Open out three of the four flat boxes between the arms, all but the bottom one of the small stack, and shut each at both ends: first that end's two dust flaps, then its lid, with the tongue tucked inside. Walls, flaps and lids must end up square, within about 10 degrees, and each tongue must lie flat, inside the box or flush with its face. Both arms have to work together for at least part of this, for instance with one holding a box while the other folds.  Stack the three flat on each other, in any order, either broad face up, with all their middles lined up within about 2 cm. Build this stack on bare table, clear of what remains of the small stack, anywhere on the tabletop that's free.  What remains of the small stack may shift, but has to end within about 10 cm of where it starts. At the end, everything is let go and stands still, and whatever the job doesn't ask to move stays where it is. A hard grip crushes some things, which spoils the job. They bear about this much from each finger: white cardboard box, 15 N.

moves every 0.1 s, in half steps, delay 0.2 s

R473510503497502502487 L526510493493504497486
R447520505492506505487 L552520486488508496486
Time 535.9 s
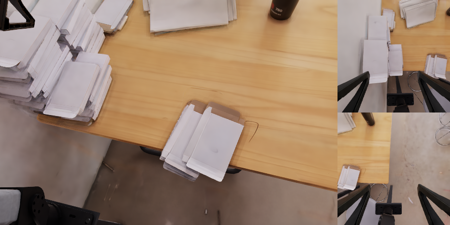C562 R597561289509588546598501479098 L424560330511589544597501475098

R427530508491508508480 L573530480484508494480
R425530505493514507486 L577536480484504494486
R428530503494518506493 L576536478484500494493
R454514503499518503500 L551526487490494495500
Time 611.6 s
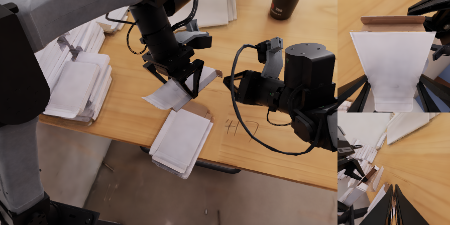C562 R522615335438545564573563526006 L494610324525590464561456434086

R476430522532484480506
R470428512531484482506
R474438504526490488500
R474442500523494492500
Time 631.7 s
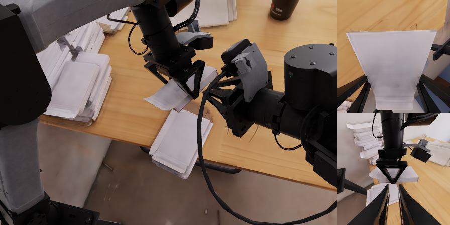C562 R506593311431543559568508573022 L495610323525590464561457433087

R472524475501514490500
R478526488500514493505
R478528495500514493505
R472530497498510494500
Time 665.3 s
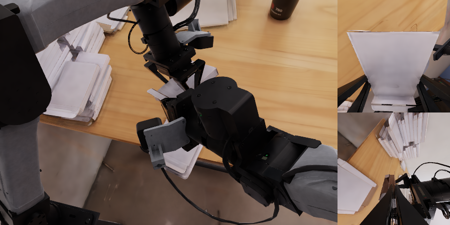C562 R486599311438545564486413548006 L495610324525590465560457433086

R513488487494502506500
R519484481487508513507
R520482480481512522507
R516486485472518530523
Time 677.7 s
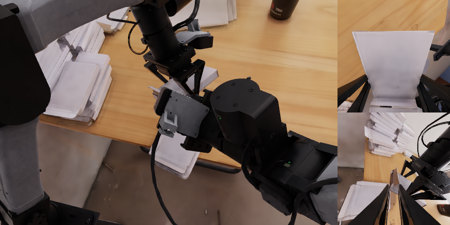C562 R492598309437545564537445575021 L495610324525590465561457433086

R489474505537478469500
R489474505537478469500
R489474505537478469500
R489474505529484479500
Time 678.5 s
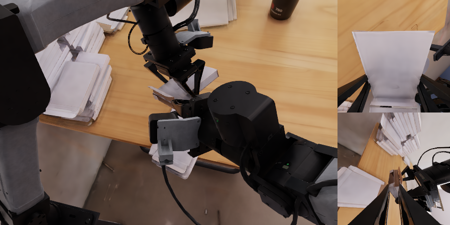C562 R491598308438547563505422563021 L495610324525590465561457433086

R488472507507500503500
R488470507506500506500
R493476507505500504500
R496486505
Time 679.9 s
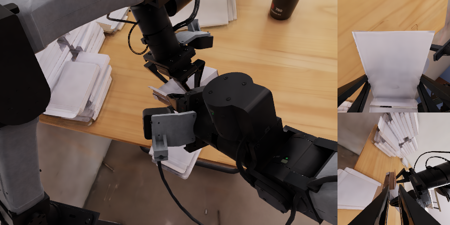C562 R489593310437545564506421562021 L495610324525590465561457433086

R492524517492500503500
R492524517492502503500
R494522516494502502500
R492516517495502503500
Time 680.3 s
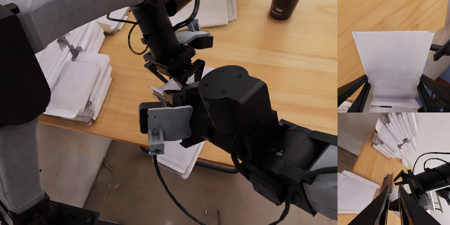C562 R488594311437545563506422562021 L495610324525590465561457433086

R492516517495502503500
R497516514495502503500
R501516509495502503500
R502514506495502503500
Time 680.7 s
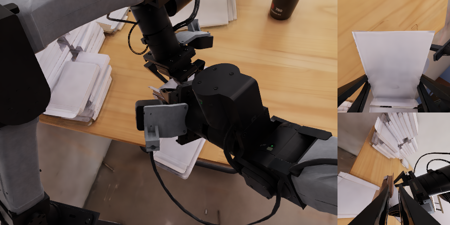C562 R486595312437545563506422563021 L495610324525590465561457433086

R502516503494502502500
R502518503494502502487
R503518505494502502487
R503518505494502502495
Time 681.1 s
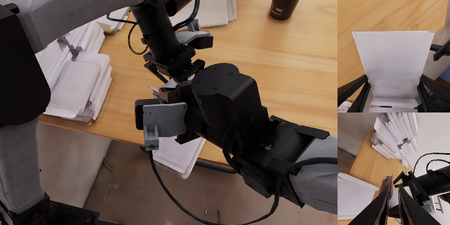C562 R486594313437545563507422562013 L495610324525590465561457433086

R503518505494502502500
R503518505494502502500
R504514502494502502500
R503510501497500499500
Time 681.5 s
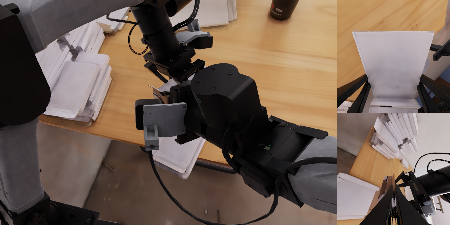C562 R486595313437545563507422563006 L495610324525590465561457433086

R502508499501498497500
R502508499
R502508496
R502508496
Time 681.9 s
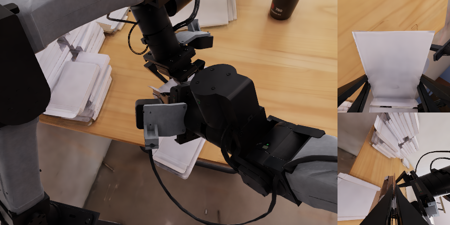C562 R486596313437546563508423564006 L495610324525590465561457433086

R502508496504496495500
R502508496503494493500
R504510495505494492500
R504510495505496492500
R504512495503498493500
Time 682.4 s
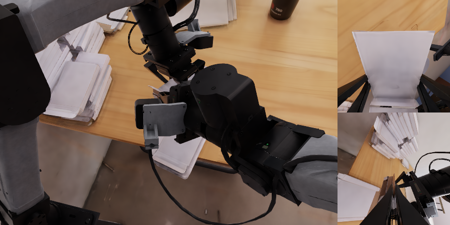C562 R485596313436545563507422563006 L495610324525590465561457433086

R505512497
R505510497
R505510497
R503510498
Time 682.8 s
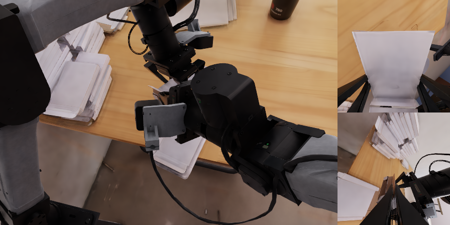C562 R485596313436545563505421562006 L495610324525590465561457433086

R503508498
R502504499
hold
hold
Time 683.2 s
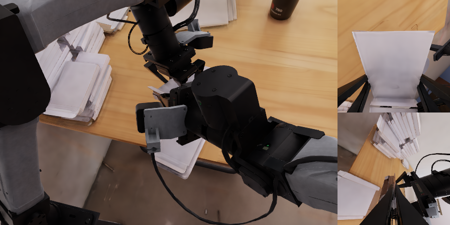C562 R486597313436546562504421561006 L495610324525590465561457433086

hold
R499502498501498497500
R501504497504496495500
R501504497508494490500
R500504496511492488500
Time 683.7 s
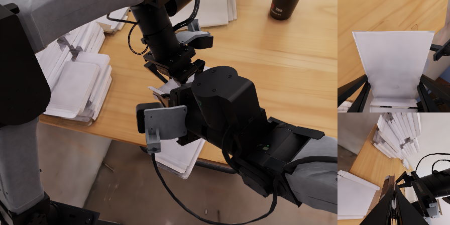C562 R486597313437546562503421561006 L495610324525590465561457433086

R499502498513490487500
R500500500513490487500
R500500500509494492500
R499500498506496494500
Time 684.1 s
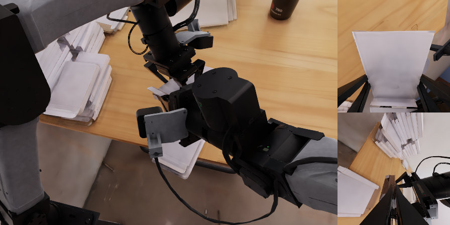C562 R486598312437546562495418557006 L495610324525590465561457433086

R503494493502498499500
R510490489498500501500
R517484482496502505500
R520478475494504506500
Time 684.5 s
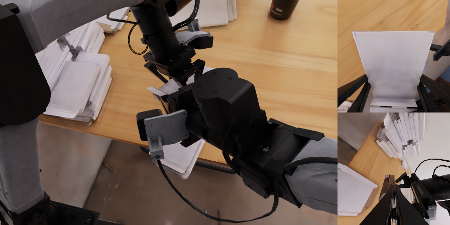C562 R486598312437547562493417555006 L495610324525590465561457433086

R523476476495504508500
R519480481486512519531
R515482486478518528531
R511482491471524537514
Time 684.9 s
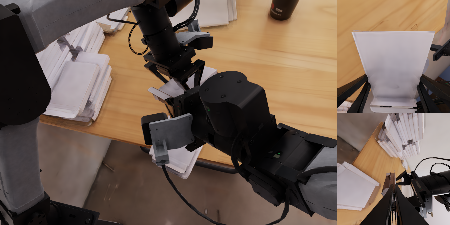C562 R489597309437547562495418557022 L495610324525590465561457433086

R508478495467526542500
R508476497467528545500
R506474498468528546500
R507472500468528546500
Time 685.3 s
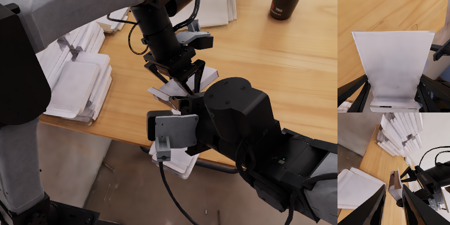C562 R490599308437548561510427568036 L495610324525590465561457433086

R507472500468530546500
R508472502468530546500
R508472502468530546500
R508472502468530546500
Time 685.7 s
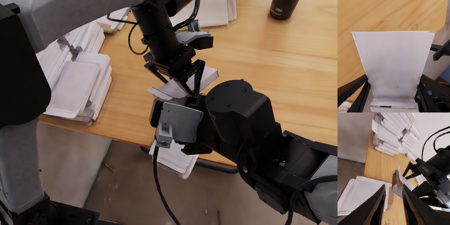C562 R491599308437547562531443576036 L495610324525590465561457433086

R509472504469530548500
R504472507479524537500
R501474509487516525500
R501474509494510516500
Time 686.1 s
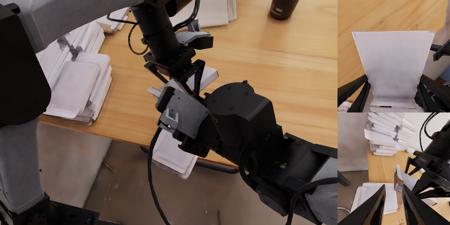C562 R491600308437546562552465578036 L495610324525590465561457433086

R501474509499508513500
R501474509502506511500
R501474509503504508500
R502478506502504506500
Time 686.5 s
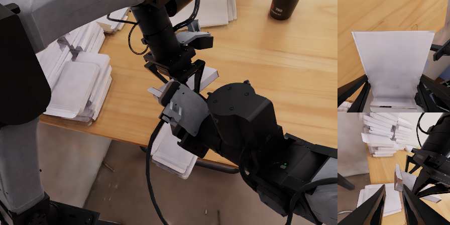C562 R491599308437545563555470577036 L495610324525590465561457433086

R502478506502504506500
R502478506502504506500
R500478504502502506500
R500478504
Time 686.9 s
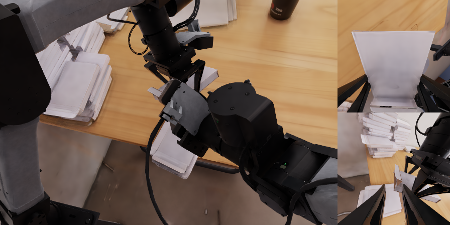C562 R491599309437545563556470577036 L495610324525590465561457433086

R499480503
R497486502
R496490500
R496494500
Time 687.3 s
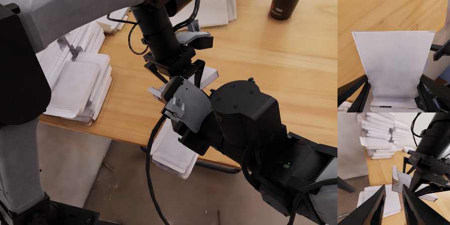C562 R492598309437543564558471576036 L495610324525590465561457433086

R496494500
R497496499
hold
hold
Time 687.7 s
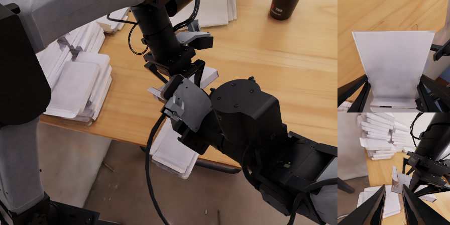C562 R492597309437543565558471576036 L495610324525590465561457433086

hold
R493504507
R485508514
R480514520
R479530523
R485538517497500495500
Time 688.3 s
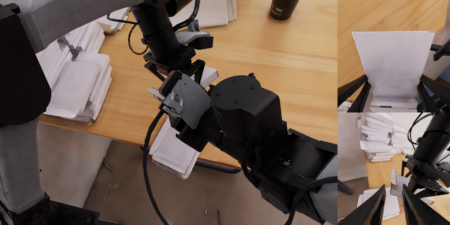C562 R490594311436540565559471575036 L495610324525590465561457433086

R489536512497500495500
R488528503
R485524498
R483522492496500498500
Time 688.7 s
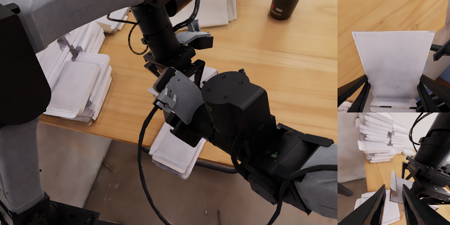C562 R489596313436541565558471576036 L495610324525590465561457433086

R483522492494502499500
R478524488490504504500
R480524487487506506500
R481526488483510511500
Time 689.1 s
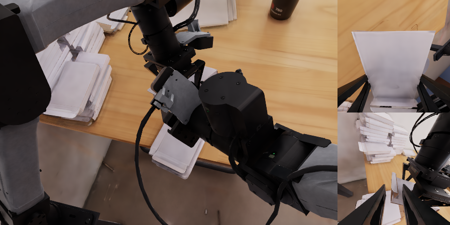C562 R487595312436541565559472576036 L495610324525590465561457433086

R481526488478512514500
R484528489476516518500
R484530489472516520500
R487536487473516517500
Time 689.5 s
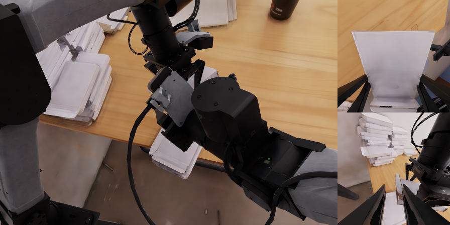C562 R485595310436540565565483574036 L495610324525590465561457433086

R488540489476514515500
R493546488484510508500
R497550488489506502500
R503558486491502496500
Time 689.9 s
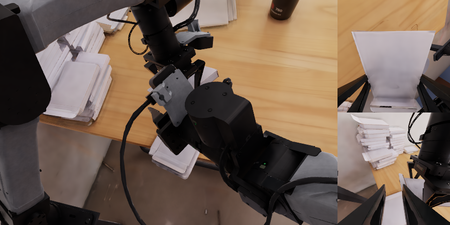C562 R483594310436538566571497571036 L495610324525590465561457433086

R509570485490502492500
R514578484491500489500
R515580486490500488500
R513574487490500488500
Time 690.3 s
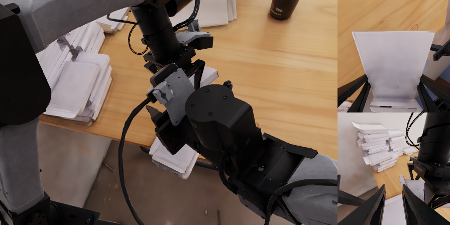C562 R483595309435536567571499570036 L495610324525590465561457433086

R514570489491500489500
R517574489490500488500
R517574489490500488500
R517572489490498488500
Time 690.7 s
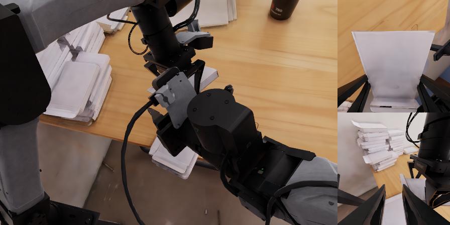C562 R484595309435535567571499570036 L495610324525590465561457433086

R518572491489498486500
R519572493489500486500
R519572493489500486500
R521572492489500486500
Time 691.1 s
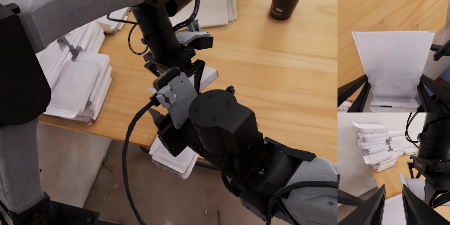C562 R484595309434535567571499570036 L495610324525590465561457433086

R519572493489500486500
R519572493489500486500
R519572493489500486500
R519572493489502486500
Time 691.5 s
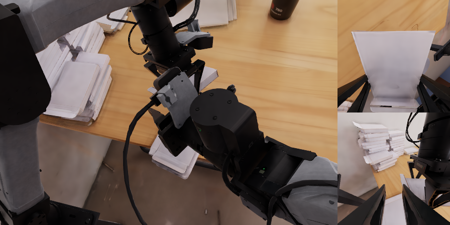C562 R484595309434535566571500571036 L495610324525590465561458433086

R519570493490502485500
R519566493490502485500
R511524502497504492500 L500498496
R497478507507502503500
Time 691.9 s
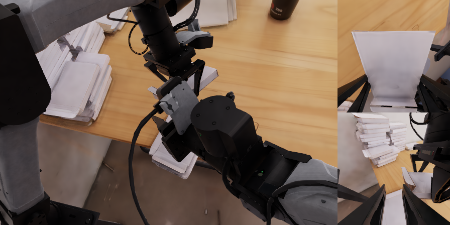C562 R486604308435542564570500571036 L495611324525591466561458433086

R495472508508502505500
R495472508507502503500
R497474507507502503500
R495474508505502504500
R495474508505502504500
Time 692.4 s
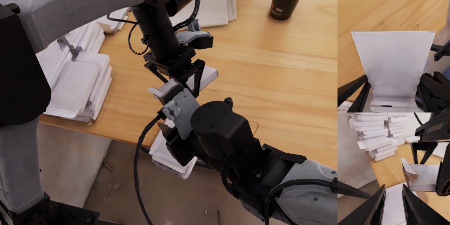C562 R487608307437545563570499571036 L495610324525591466561458433086

R497474507505502504500
R497476507505502504500
R495476508505500504500
R496480505505500504500
R498486504
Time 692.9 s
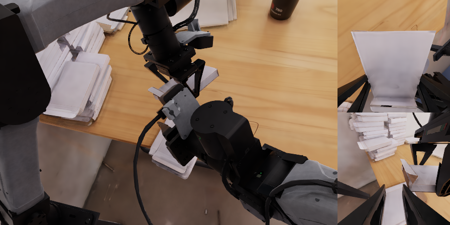C562 R487607308437544564571499571036 L495610324526590465561457433086

R499492503
hold
hold
hold
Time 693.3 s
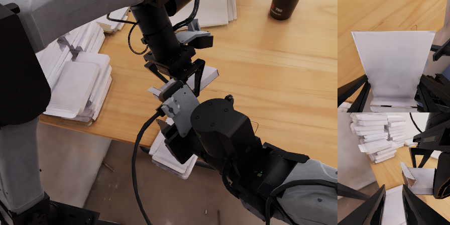C562 R486605308437543564571498571036 L495610324526590465561456433086

R502494492
R505490482
R513480475503498498500
R524478471504498495500 L498504501
R528494477506492484500 L499504503
R528512485509486473500 L499504503
R520532490504482469500
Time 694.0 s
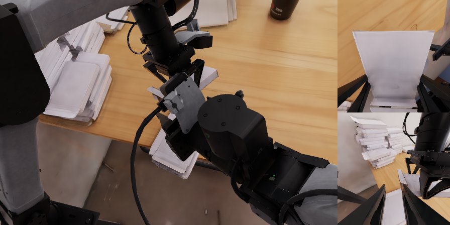C562 R488593308437535569572494569036 L494610324525590465561457433086

R512536493503482475500
R500526493502480480500
R495520492500480486500
R491518489498480489500
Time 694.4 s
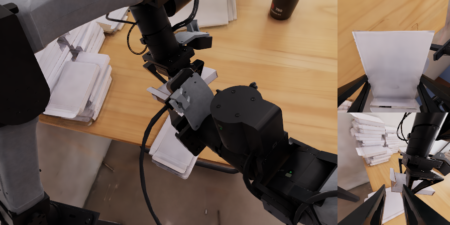C562 R493594310441539570570481569036 L494610324525590465561457433086

R487522487498480489500
R486522492501480487500
R486522492498482489500
R487528491495486492500
